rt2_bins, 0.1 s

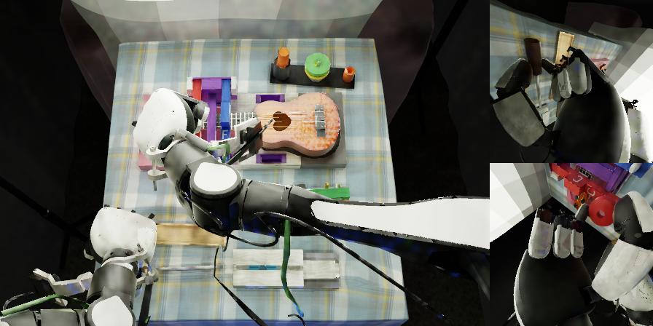R 455 87 115, -1 -1 -100, -79 -62 2, 41, tips 41 108 71, 45 45 84, 26 79 3, 39 82 -12, 57 74 -22. L 276 208 26, -21 -1 -98, 98 2 -21, 16, tips 24 -93 79, 24 -53 84, 19 -76 14, 35 -76 4, 52 -75 -7. Camera 151 -9 869, 34 3 -94, 1 -100 -3

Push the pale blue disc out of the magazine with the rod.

0 128 128 128 128 128 128 255 128 128 128 128 128 128 128 128 128 128 128 128 128 128 128 128 128 128 128 128 128 255 128 128 128 128 128 128 128 128 128 128 128 128 128 128 128
